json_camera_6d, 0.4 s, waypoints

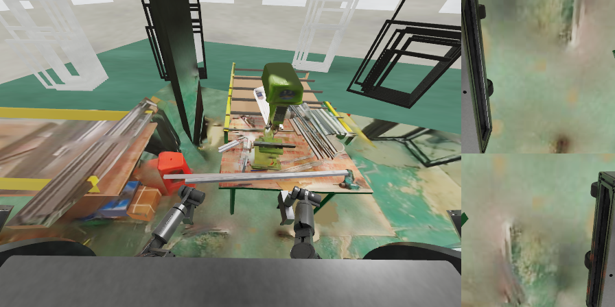R 311 388 981, -1 68 74, -1 74 -68, 96. L -235 384 978, -1 68 74, 1 -74 68, 96. Base. Camera 1094, 1 -68 -73
{"right": {"position": [0.311, 0.388, 0.981], "rotation": [1.000, 0.015, -0.004, -0.013, 0.735, -0.678], "gripper": 0.096}, "left": {"position": [-0.235, 0.384, 0.978], "rotation": [-1.000, -0.017, 0.003, 0.014, -0.735, 0.678], "gripper": 0.096}, "base": [0.000, 0.000, 0.000]}

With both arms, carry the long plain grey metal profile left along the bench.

{"right": {"position": [0.312, 0.387, 0.981], "rotation": [1.000, 0.013, -0.001, -0.011, 0.736, -0.677], "gripper": 0.096}, "left": {"position": [-0.235, 0.384, 0.978], "rotation": [-1.000, -0.017, 0.001, 0.013, -0.735, 0.678], "gripper": 0.096}, "base": [0.017, 0.009, 0.002]}
